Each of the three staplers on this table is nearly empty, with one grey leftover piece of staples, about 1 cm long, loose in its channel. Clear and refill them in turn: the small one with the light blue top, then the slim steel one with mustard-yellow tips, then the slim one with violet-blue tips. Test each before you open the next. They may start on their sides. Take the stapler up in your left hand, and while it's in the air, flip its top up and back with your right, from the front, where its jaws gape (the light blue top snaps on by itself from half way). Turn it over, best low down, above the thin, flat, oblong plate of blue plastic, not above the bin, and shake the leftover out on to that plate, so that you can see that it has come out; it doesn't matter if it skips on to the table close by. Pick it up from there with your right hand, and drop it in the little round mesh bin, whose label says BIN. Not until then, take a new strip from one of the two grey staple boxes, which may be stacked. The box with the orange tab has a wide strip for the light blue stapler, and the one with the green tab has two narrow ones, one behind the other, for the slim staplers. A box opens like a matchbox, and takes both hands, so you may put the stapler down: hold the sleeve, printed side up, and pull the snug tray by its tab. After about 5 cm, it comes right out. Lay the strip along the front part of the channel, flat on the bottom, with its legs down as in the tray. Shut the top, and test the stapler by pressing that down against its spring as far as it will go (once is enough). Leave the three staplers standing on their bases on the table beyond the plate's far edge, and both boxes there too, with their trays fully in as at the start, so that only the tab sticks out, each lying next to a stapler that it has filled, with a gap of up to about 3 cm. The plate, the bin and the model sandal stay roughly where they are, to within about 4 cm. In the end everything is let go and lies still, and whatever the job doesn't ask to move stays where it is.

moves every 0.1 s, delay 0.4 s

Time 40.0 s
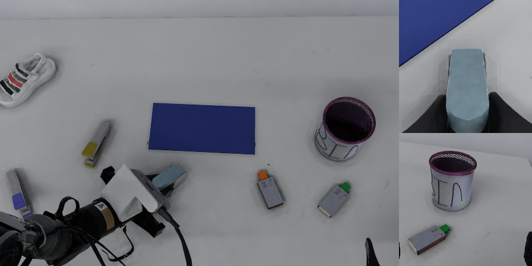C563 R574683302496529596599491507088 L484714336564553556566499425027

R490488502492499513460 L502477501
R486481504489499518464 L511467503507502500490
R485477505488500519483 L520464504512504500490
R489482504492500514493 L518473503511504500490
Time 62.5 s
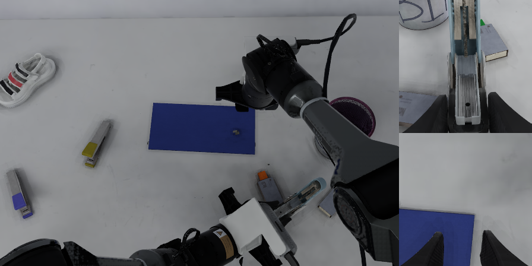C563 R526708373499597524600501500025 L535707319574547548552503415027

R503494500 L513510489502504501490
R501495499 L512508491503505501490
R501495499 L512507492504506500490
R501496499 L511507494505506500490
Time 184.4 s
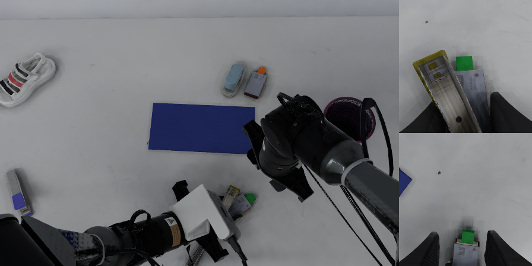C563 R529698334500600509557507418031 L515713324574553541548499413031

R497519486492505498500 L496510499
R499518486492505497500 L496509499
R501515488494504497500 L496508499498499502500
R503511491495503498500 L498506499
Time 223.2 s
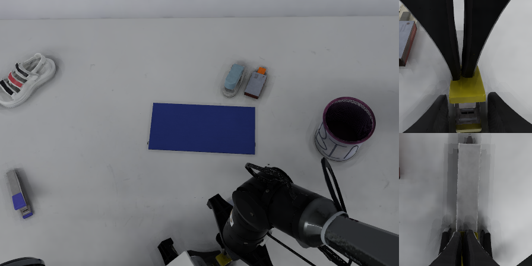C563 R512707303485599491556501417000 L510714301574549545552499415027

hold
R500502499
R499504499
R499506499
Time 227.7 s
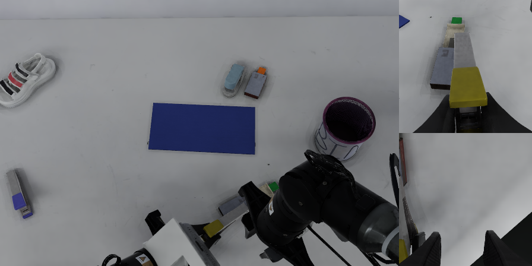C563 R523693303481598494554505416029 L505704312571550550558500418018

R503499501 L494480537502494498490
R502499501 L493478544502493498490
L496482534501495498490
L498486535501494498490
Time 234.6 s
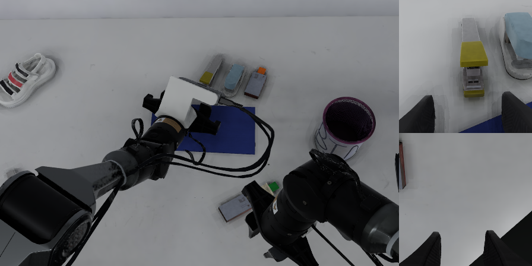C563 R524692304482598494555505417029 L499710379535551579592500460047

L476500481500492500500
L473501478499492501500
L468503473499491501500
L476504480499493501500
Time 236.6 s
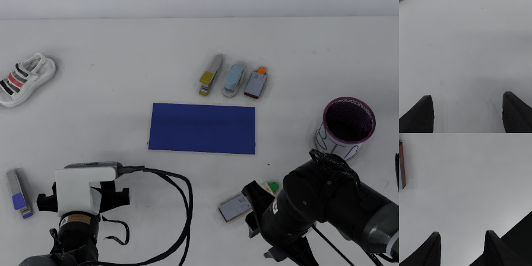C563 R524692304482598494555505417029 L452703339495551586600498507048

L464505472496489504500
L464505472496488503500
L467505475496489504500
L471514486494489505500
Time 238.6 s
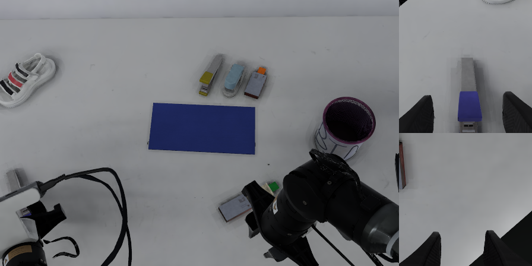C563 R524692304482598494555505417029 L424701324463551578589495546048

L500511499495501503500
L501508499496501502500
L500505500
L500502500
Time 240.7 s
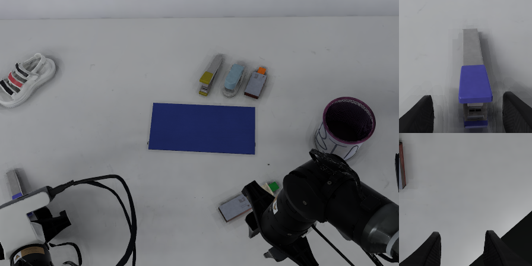C563 R524692304482598494555505417029 L423713325462555574590502545048

L496499498
L497499499501498500500
L496499498501498500460
L496499498501498500460
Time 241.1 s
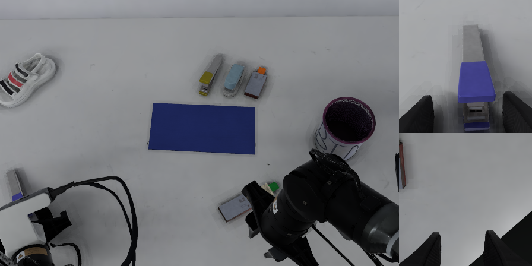C563 R524692304482598494555505417029 L422714325462554575590501544048

L495499497501498500474
L494499497501497500491
L494499497500497500491
L494499496500497500491
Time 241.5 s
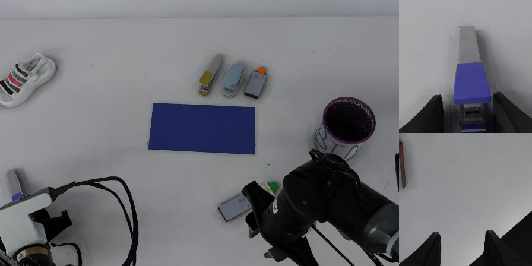C563 R524692304482598494555505417029 L423714326463554576590501543026

R491497511504499504508 L502489502501500499490
R481493523507499508508 L510480508502502498490
R474491531510499511505 L516473513502504498490
R470491535511499513500 L518475513504508501490
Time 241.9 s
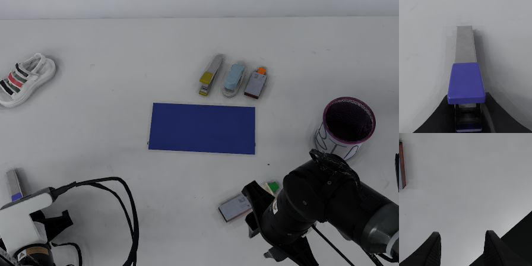C563 R524692304482598494555505417029 L423714326463554576590501543018

R468490536511499514500 L519479511506510505490
R469489535510499514500 L518483509507511506490
R468487536511500514500 L521484509507513507490
R468486537511500515500 L523486509507515507490
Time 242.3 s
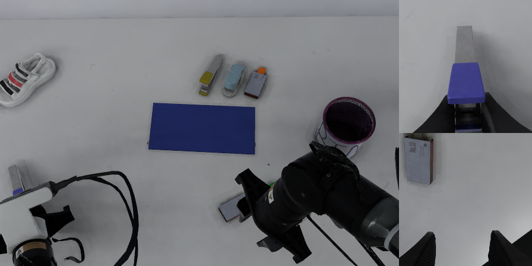C563 R520690310476597501556515418037 L425710327466554577591499541018

R469485536511500514500 L522489508506515507490
R469484537512500514500 L524490508506516508490
R468482539513500515500 L526491509506516508490
R472482536512501514500 L524490508506515507490
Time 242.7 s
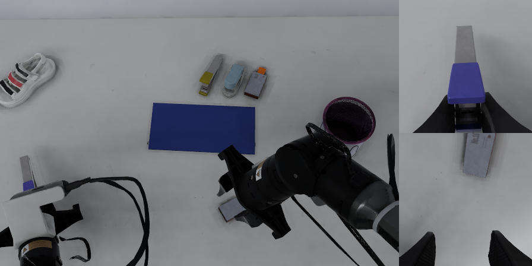C563 R511688319464593509554529421037 L430707329471550582595502532018

R471483538512500514500 L526489510507516507490
R469483539512500515500 L529488511508518507490
R474484533510500513500 L525488509507515506490
R484487521507501508500 L528486510508517507490
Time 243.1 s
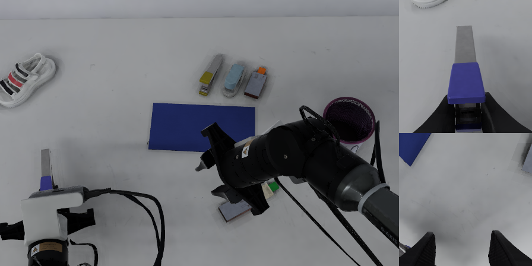C563 R503686329453587516552542425037 L437706331481546587598508517018

R493490511504501505500 L532485512508518507490
R496490508504502503500 L537483514509521508490
R497491507504501503500 L540482516510522508490
R497491506503502503500 L541479518511522507490
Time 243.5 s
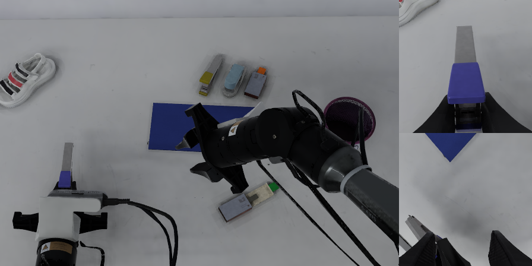C563 R495685338444580520549552430037 L444705333493543590599515501018

R497491506503502503500 L541478518512522506490
R497491506503502503500 L541476519513522506490
R497491506503502503500 L541475519513522506490
R497491505503502503500 L542472519514521506490
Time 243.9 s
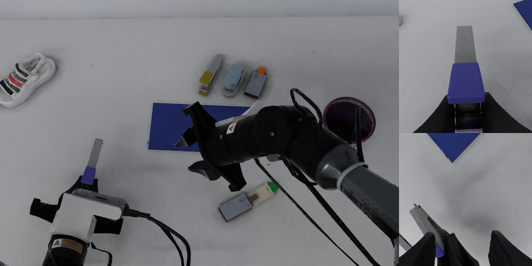C563 R495686338444580520549552430037 L454705335509540591595524480018

R498491505503501503500 L542472519513521505490
R498491505503501503500 L541473518512521506490
R498491505503501503500 L540474518511521506490
R498491505503502503500 L539474517511521506490
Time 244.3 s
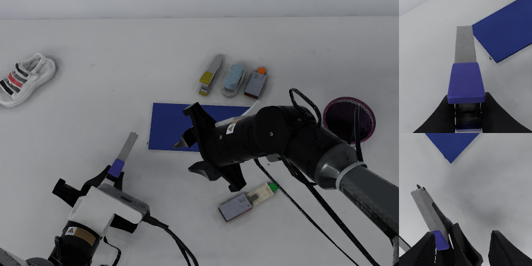C563 R495687338444580520549552430037 L465703339528537589585533460018

R497490505503502503500 L536474516511519505490
R497491505503502503500 L529475513510515503490
R498492505503502503500 L525476511509513502490
R498493503502501502500 L522477510509511502490
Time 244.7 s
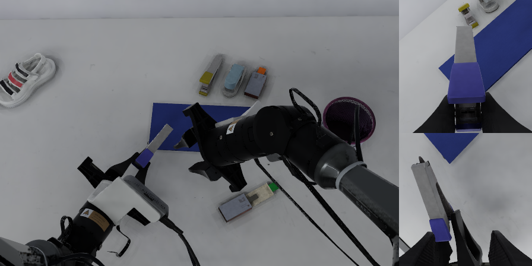C563 R495687338444581519550551430037 L477700343545534583571543444018

R499494502 L520477510509510501490
R500496500 L518477509508509500490
R500498500 L515477509508507500490
L511477507507504498490
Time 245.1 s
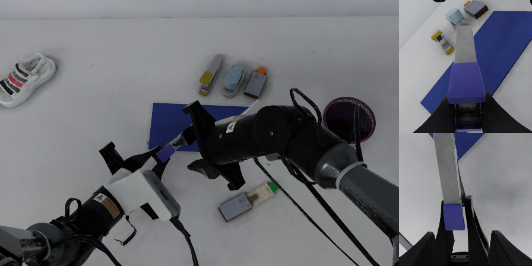C563 R495686339443579521548553430037 L485700345556535575557549434018

L508478506506502497490
L506480504506501496490
L505482503505501497490
L505482503505501497490
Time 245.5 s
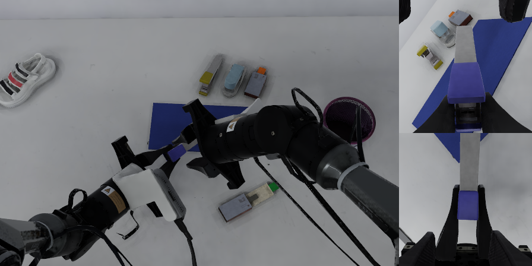C563 R494685339442579522548554431037 L489700346562536570548553430018

L505480503505501496490
L505480503505501496490
L504480504505501496490
L504480504505500496490
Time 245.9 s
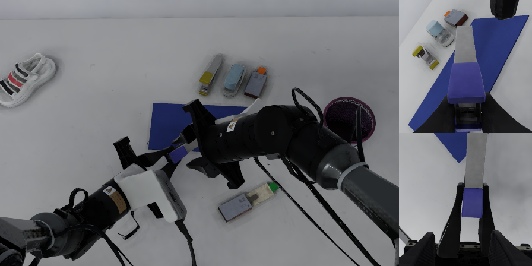C563 R494685339442579522548554431037 L489701346562537569547553429018

L503480504505500496490
L504480505505500496490
L503481504505500496490
L503483504504500496490
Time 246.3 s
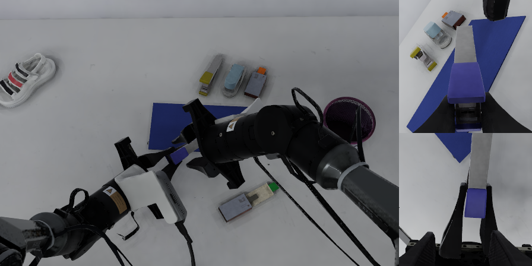C563 R494685339442579522548554431037 L490701345563537568546553429018

L503487504504500497490
L502491503502500498490
L501495502
L500498501
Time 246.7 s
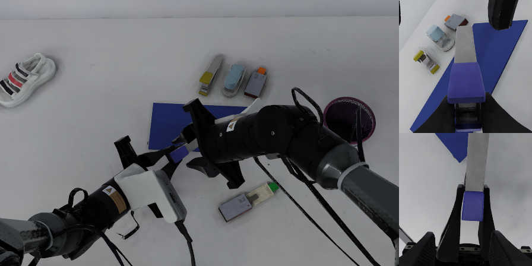C563 R494685339442579522548554431037 L490699345563535569546553429018

hold
hold
hold
R497505502
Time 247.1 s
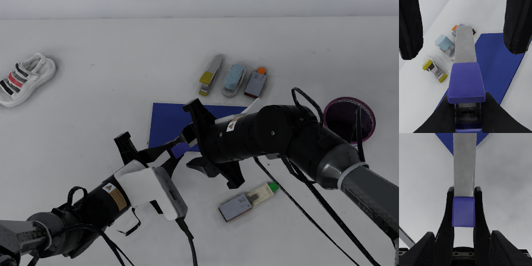C563 R494685339442579522548554431037 L490696346564532570548554431018

R494510503
R491514505
R488518505499500500500
R488516505
R489514503
R492509501
R494505501
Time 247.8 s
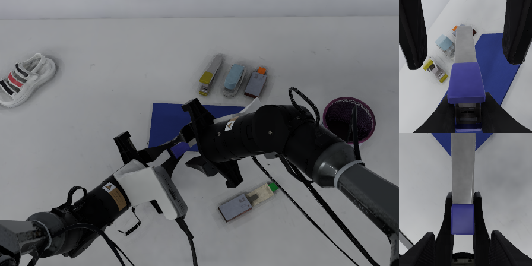C563 R494687341443579522547554430037 L490696346564532570548554431018

R495503500
R496502500
R497502500500499500495
R497502499500499500495
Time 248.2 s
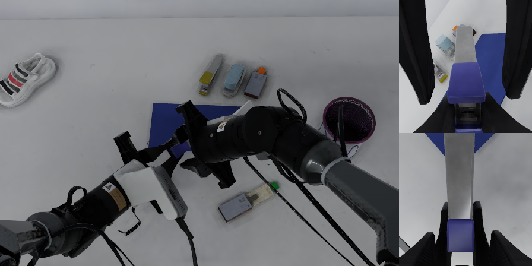C563 R491691341443579521547553430037 L490696346564532570548554431018

R497502499500499500495
R498502499500500500495
R499501500500500500495
R500500500500500500495
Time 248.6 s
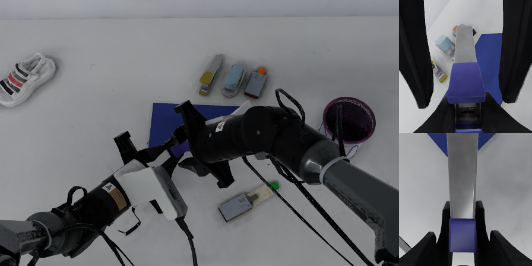C563 R491691342443579522547553430034 L490696346564532570548554431018

R500500500499500500495
R500500500499500500495
R500500499500500500495
R501501499499500500495
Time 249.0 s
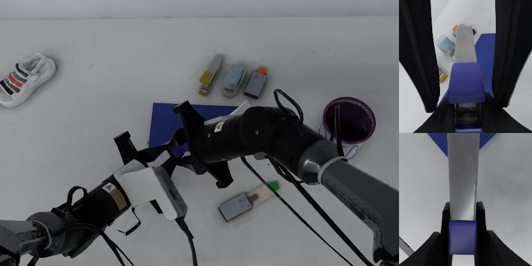C563 R491691342443579521547554430028 L490696346564532569548554431018

R501501499499500500495
R501501499499500500495
R501500499500500500495
R501500499500500500495
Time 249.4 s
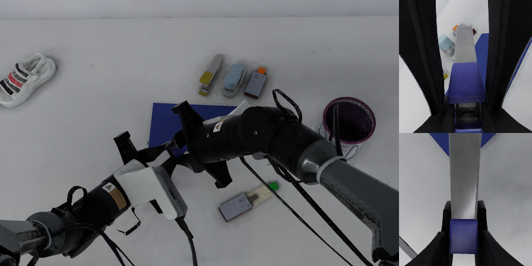C563 R490691342442579521548554430021 L490696347564532570548554431018

R508491497500500500508
R514482494
R522476494
R527473496
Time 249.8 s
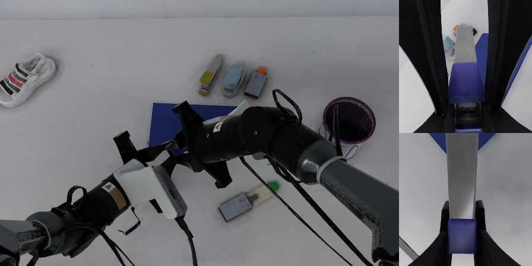C563 R490691342442579521548554430019 L490696347564532570548554431018

R531475500
R532478503
R534482508
R534485511
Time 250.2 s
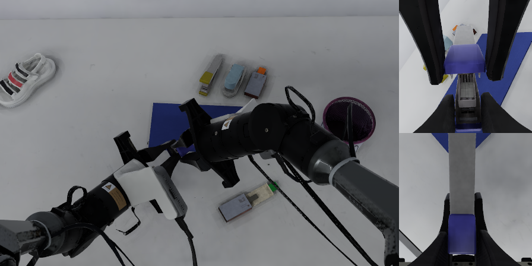C563 R494686340442579521547553429019 L490696346564532569548554431018

R534490514
R534493518
R532498521500500499500
R530501523
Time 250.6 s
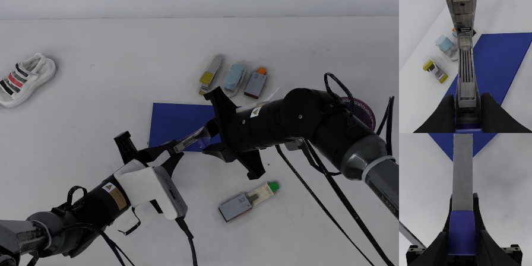C563 R503680341442579520547553429019 L490696346564532569548554431018

R527506524
R525509526
R521513527
R518515525
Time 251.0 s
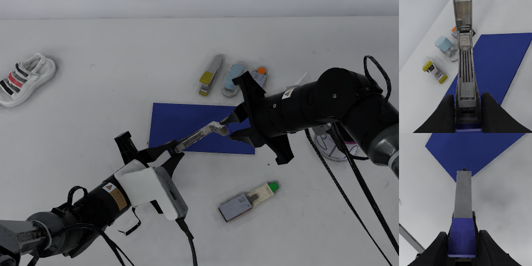C563 R513677347442579521547553430019 L491696346565532569547554431018

R512512519
R508508512
R505504506
R503502504
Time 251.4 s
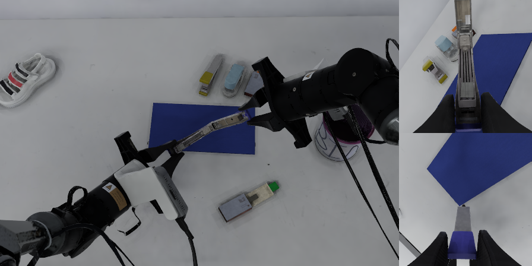C563 R521680354442579520548553430019 L491696346564532569548554431018

R503502503500500500500
R503502503500500500517
R503501502500500500517
R502501502500500500510
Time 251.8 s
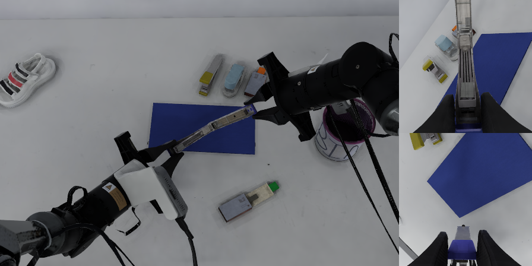C563 R523683357442579521548553430019 L490696346564532569548554431018

R502501502
R501501502
R501501501
R505494499
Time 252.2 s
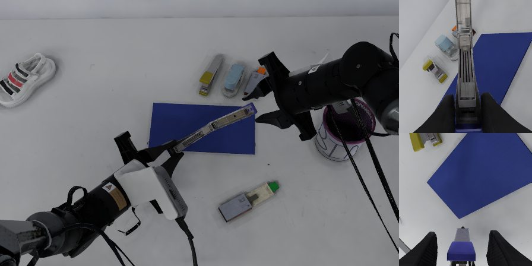C563 R523683358442579521548553430035 L490696346564532569548554431018

R509488496
R512483494
R513479492
R509483493
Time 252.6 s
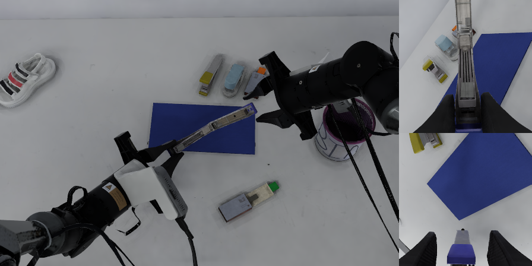C563 R524683358443579521548553430035 L490696346564532569548554431018

R505490495
R501495496
R500496497
R500497497
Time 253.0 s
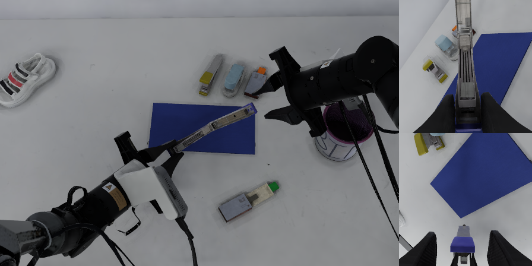C563 R527679358442579521547554430035 L490696346564532569548554431018

R500497496
R500497497
R500498497
hold
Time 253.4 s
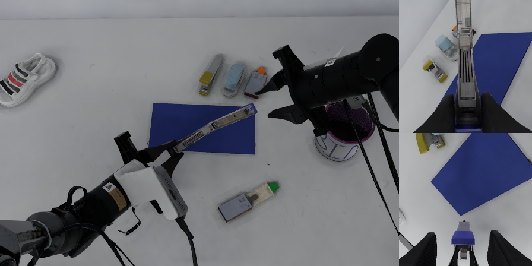C563 R528678357442579521548553430035 L490696346564532569548554431018

hold
hold
hold
R500494499503498498495 L507493511501503498490
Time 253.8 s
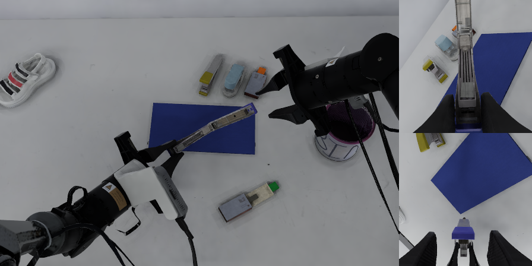C563 R528677357442579521548553430035 L490696346564532569548554431018

R500486499506495496495 L515486522502507496490
R499480498509492494495 L521480531502509495490
R498482499508493495495 L518484524501508496490
R498484499508492495495 L518484523500509496490
R499485500509492494500 L518482526500509496490
R499483501511491493500 L521478531500510495490
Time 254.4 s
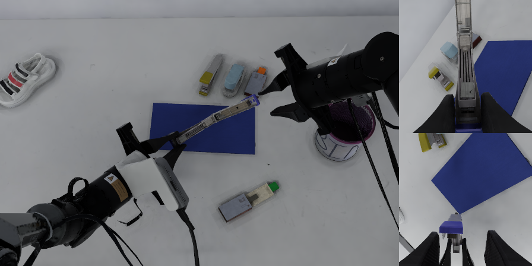C563 R529675357444580522550554432031 L493693351567529568547554430018

R499486502509493494500 L516481524500508496490
R499490503510492494500 L516481524500507495490
R499494503510492494500 L517479527501508495490
R500495504512491493500 L519474532501509494490
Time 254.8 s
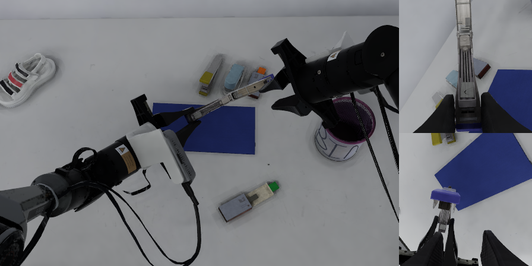C563 R528670356446581524559556441026 L499688360575525561542552426018

R500496505510493495500 L514476525501507495490
R499500505512490494500 L508483513500503496490
R499504504514488492500 L503490505
R499508503516485490500 L500491503515501507490
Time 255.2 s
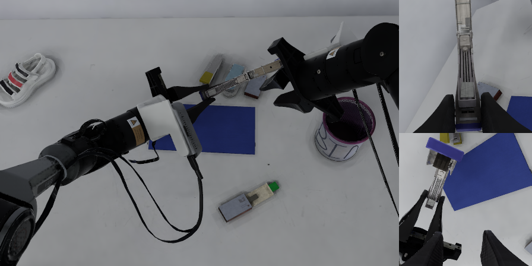C563 R528667355449582526567556451026 L506684368582521553537551422018

R499509503517484489500 L499490503530504516490
R499509503518484489500 L499488503543506523490
R499509504518484489500 L499487504547506526490
R500509504518484489500 L499487505548506526490
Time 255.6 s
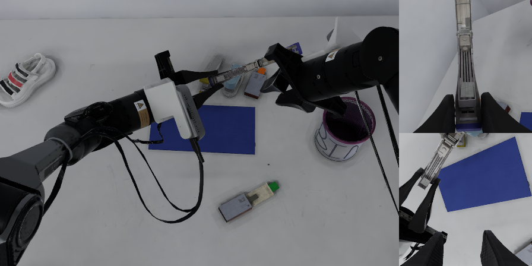C563 R528667355451583528575556465026 L508683372586519548533550420018

R500508504517484489500 L498488505548505526490
R500508504517484489500 L498488505547505526490
R499508504518484489500 L498488505547505526490
R499508504518484489500 L498489505547505525490
